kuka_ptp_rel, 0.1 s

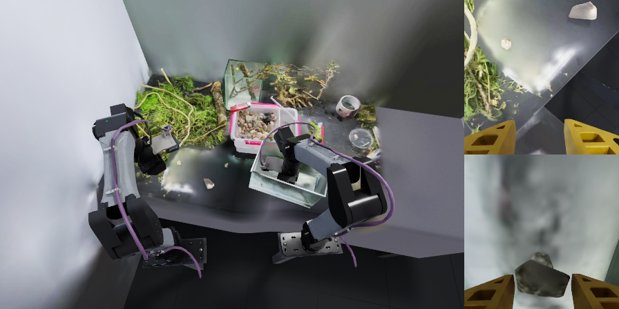R joints 13 91 49 -51 3 -52, 231 -186 39, -3 -7 -100, 91 -41 0, 37. L joints 15 83 77 -81 14 75, 253 258 190, 11 -22 -97, -87 -49 1, 32. Camera -104 45 891, 47 -3 -88, -7 -100 0

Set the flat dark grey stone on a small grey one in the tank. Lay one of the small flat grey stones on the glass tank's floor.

R: PTP_REL {A1 0.02, A2 0.05, A3 -0.02, A4 0.10, A5 0.00, A6 0.01}
R: GRIP(33.9)
L: GRIP(30.7)
